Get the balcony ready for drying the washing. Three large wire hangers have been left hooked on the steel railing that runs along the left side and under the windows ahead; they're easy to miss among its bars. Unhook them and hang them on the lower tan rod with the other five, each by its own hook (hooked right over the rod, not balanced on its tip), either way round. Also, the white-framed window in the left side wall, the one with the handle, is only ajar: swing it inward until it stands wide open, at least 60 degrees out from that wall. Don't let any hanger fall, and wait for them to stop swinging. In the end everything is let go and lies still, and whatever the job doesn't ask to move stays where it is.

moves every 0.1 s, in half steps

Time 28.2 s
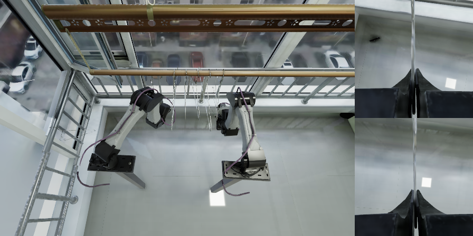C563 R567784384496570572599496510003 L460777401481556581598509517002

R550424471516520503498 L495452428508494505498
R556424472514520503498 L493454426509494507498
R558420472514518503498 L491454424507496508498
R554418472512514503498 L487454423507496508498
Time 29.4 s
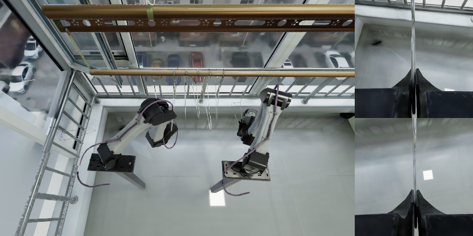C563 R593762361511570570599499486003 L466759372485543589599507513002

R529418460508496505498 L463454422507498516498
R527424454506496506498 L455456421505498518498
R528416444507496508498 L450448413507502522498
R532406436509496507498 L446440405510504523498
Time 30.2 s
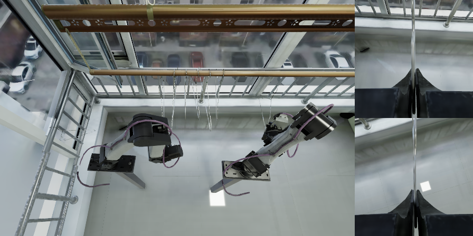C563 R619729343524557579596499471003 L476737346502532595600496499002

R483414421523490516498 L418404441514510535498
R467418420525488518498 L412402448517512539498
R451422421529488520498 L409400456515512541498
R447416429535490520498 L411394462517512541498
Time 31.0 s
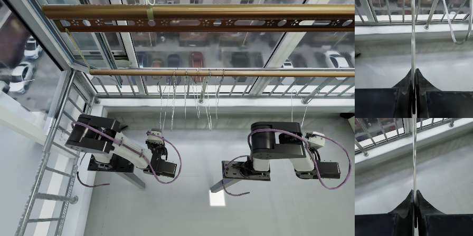C563 R627698315535536587593500463003 L475705328519530594598489484002

R411410524534480506498 L412430508511504541498
R422440529531484510498 L419460514511502541498
R436466530527488512498 L427484515511500543498
R454472525523494510498 L437494512511500539498
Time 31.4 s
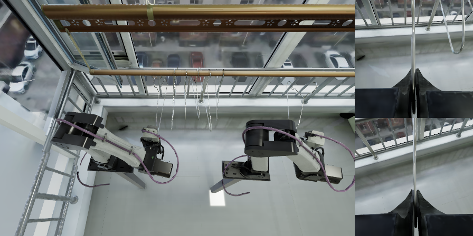C563 R620692316528531591595501470003 L471698328518529594598492483002

R467472520521496509498 L443494512510500535498
R473474518520498507498 L447496510510502533498
R475474518520498507498 L449496511510502533498
R475474518520498507498 L451498511508502534498
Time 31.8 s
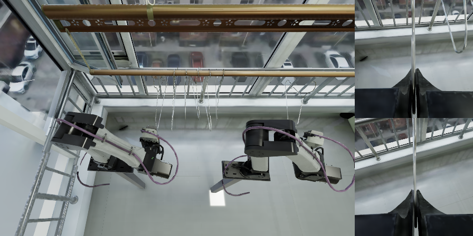C563 R619691317527529592596503471003 L470698327518529594598494483002

R479478515518500507498 L453498513508500530498
R483482511514500505498 L457498511508500528498
R487488509510500505498 L463498511506500524498
R488498505506500506498 L472498508505500518498
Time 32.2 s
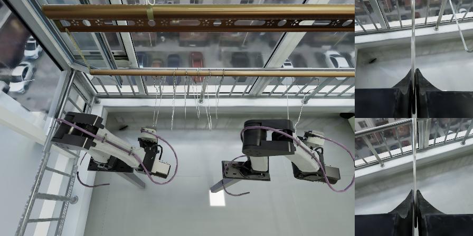C563 R617688318527524593596506471003 L466698328516529595599502483002

R492502503 L482498505503500512498
R496504500 L490496503503500508498
R498506500 L496498500
R498506500
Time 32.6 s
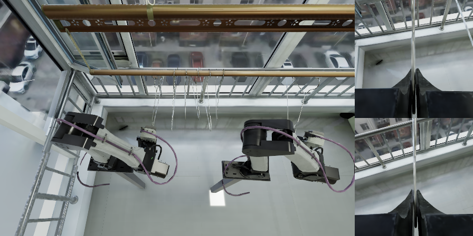C563 R617688319527523594596507471003 L464697329514528595598508483002

R498506500
R500504500 L504500500
L504500500
L504500498
L504500500
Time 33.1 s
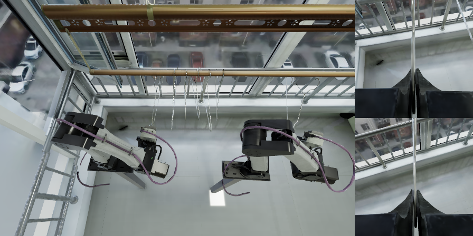C563 R616688319526523594596507471003 L464697329514528595598508483002

L504500500
hold
hold
hold
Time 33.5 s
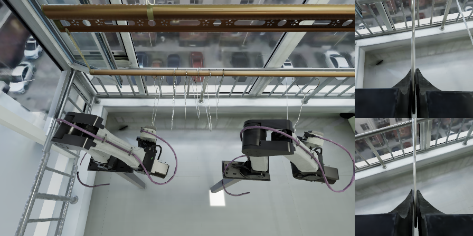C563 R616688319527523594595507471003 L464697329514528595598508483002

hold
hold
hold
hold
R498502506498496498498 L502494502496500498498
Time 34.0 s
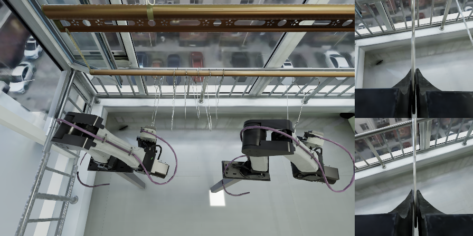C563 R617688319527523594595507471003 L464697329514528595598508483002

R497500514496494498498 L498490506494498498498
R494498530493486492498 L493476515486496497498
R491494547491482489498 L488466523480492495498
R498494552493480486498 L484466527476492498498
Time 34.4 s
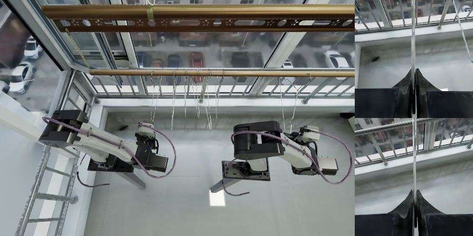C563 R614688324519524595598502480003 L464692332513532594599501486002

R505496552493482488498 L488474527478496503498
R521502545497488490498 L500496528484498507498
R529510540499494492498 L512510529488498507498
R534518534502498494498 L520524527494500504498
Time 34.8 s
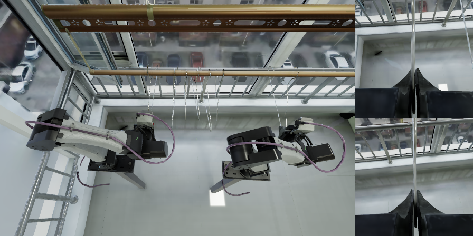C563 R612689332510524596599500490003 L462690337508538592600502491002

R538520530502500494498 L522532523496500502498
R540520525501500490498 L520536523
R538520524503500488498 L520534523500498498498
R531510518503500486498 L517524515
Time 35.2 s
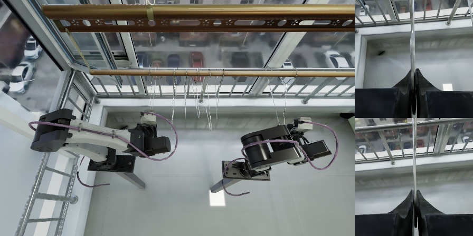C563 R614694335508524597600503491003 L463695340505539592599506492002

R527510512501500486498 L517522509500500494498
R527508508501502484498 L514522505499500492498
R520512507499500488498 L508524503
R516516503499500490498 L506524502
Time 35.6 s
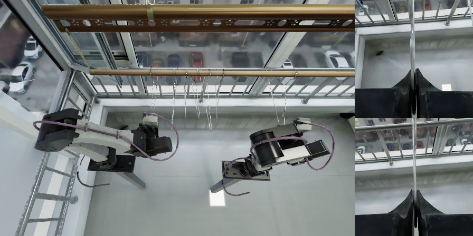C563 R616697336508522597600501492003 L465698341506538592600505492002

R516512501499500490498 L504522502
R514514499499502490498 L504522500
R512512497499502490498 L504518500
R512510497499500488498 L504516498
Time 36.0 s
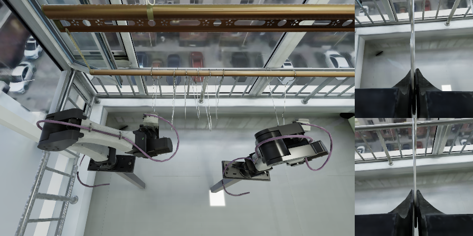C563 R616698336508522597600501492003 L465700341506538592600505492002

R510512497499500492498 L502518496
R510512497499500492498 L500518496
R508510495498502494498 L500516496
R508510495498502494498 L500516496496500496498
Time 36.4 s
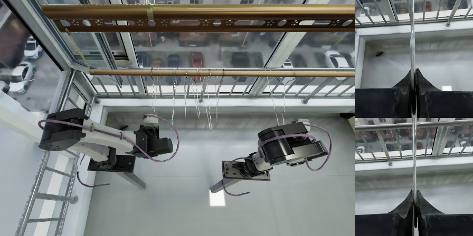C563 R617699337507521597600500493003 L465700341505537593600505492002

R508510495498502494498 L500514496496500496498
R508508495498502494498 L500514496496500496498
R508510495498502494498 L500514496496500496498
R506508496 L500512496496500496498
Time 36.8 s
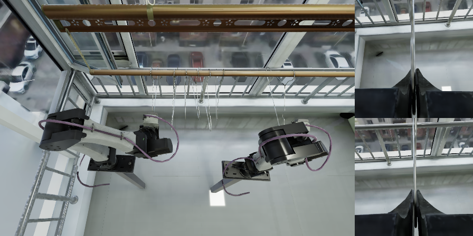C563 R617699336507521598600497493003 L465701341505537593600504493002

R504508498 L500510496496500496498
R502508498 L502508496
R502508498 L502506496
R500508498 L502506496
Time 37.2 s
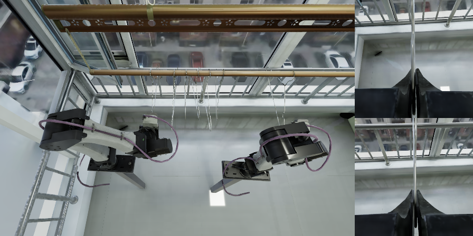C563 R617699336508521598600496493002 L465701341505537593600503493002

R500506498 L502506496
R500506498 L502504498
R500506498 L502504498
R500506498 L500504498
R500506498 L500504498
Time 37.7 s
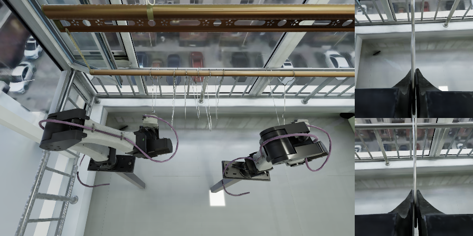C563 R618699336508521598600496493002 L465701341506537593600502493002

R500506498 L500504498
R498504498
R500504498
R500504498
R500504498
R500504498
R500504498
R498504498
R498504498498502502533 L498502498498500502533
R498504498498502502533 L498502498498500502533
R500498500500500502524 L496496502502498502524
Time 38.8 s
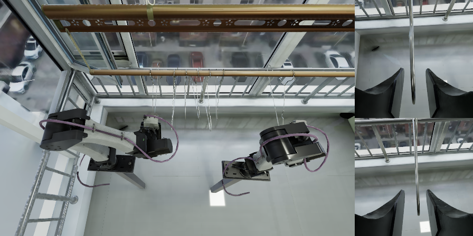C563 R617702335510524597600498491034 L466704340507542591600502492034

R506484504 L495488508508498501500
R506482506506496498500 L497486508510496499500
R506482506506496496500 L497484508510496499500
R506482506506496496500 L497484508508498499500
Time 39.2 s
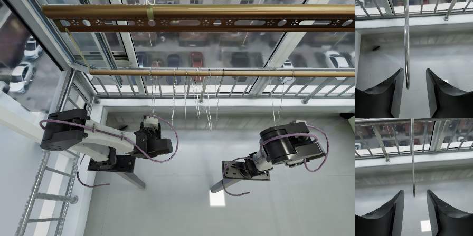C563 R617702335510525596600498490034 L465704340506542591600502492034

R506486502504496496500 L498490498504498500500
R506494498 L501496486498498498500
R501514482496498498509 L501506456488498499519
R494534470490498503509 L503514432478498499519
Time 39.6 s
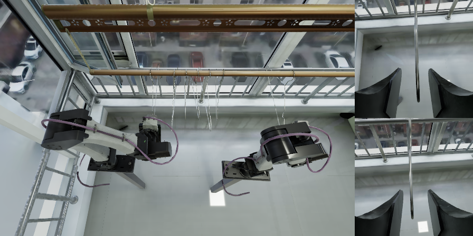C563 R619702334511525596599496490040 L465704336506543590600504492047

R490540469488498503506 L501516428472498498512
R483550463484496505509 L479504425462492501508
R479560457480494505508 L461488424454486503507
R480548465484494505505 L468482438460488503500
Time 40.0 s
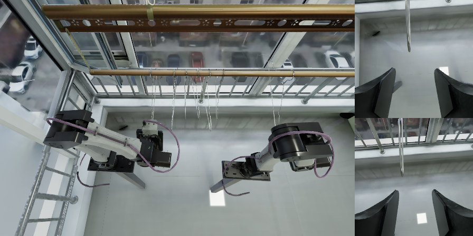C563 R620708328512531594599496489051 L464704326506555583600502492060

R476548468484494503506 L453468453462484501500
R472546468482494503506 L435460464462480505500
R478546467482496505507 L420456477462474505500
R478542471484496505500 L413460490462470507500
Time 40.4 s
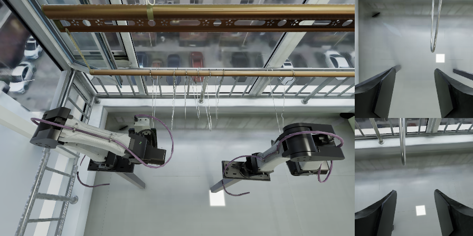C563 R620714323511538592599494490059 L457698323501566575600499500060

R479530481488496505500 L404482510465464510500
R479522489492496507500 L407498522467462512500
R482514495494496506500 L418516530473466512500
R482512497497498508500 L426530533475472512500
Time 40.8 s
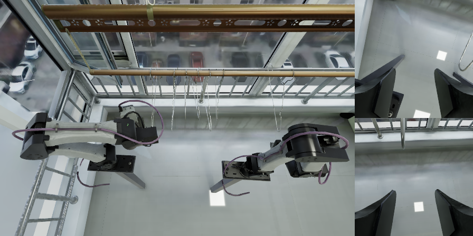C563 R619716321511540591599493492060 L442696330480574565596502527060

R482510497497498508500 L432544533479476509500
R482510497497500508500 L448546536484478501500
R484508499497500508500 L461546539488482497500
R488506499498500506500 L467548540493484492500
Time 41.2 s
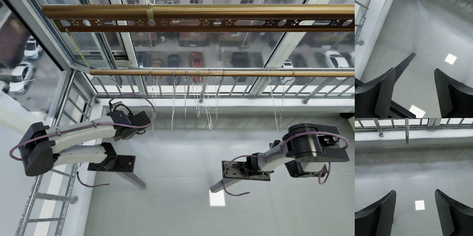C563 R618717321510542590600494492060 L429703336463576554588511545060

R488504501 L469550544497484490500
R490502501 L471552546499484490500
R494502500 L471552550501482490500
R494502500 L471552552503482490500
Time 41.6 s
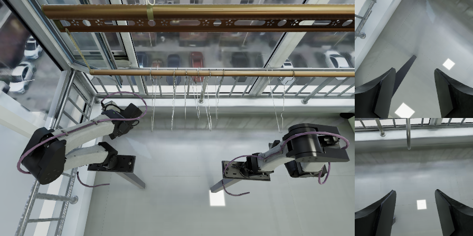C563 R618717321509542590600496492060 L420710340455576547581511558060

R496502500 L469556552505482490500
R496502500 L468554554509484487500
L468552560513482487500
L466548564515482489500
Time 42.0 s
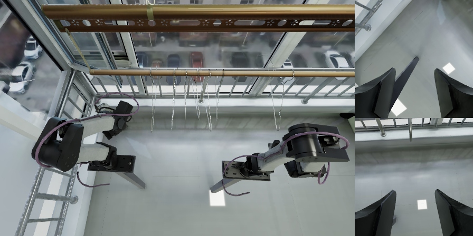C563 R617717321509542590600496492060 L408721344445576535567515572060

L464548567519482491500
L461548569521482491500
L458546567524482492500
L455544571526482492500
